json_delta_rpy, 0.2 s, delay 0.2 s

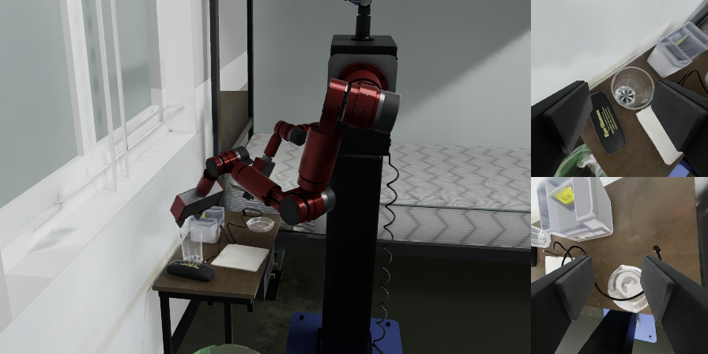R 377 -178 120, 40 27 -88, -12 -93 -34, 44. L 511 181 178, 43 -44 -79, -63 -77 8, 55. Camera 47 1768 913, 13 -93 -34, -99 -14 0

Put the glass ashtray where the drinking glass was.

{"right": {"position": {"x": -22.9, "y": -6.1, "z": -14.2}, "rotation": {"roll": -0.6, "pitch": 5.7, "yaw": -5.0}, "grip": 0.55}}
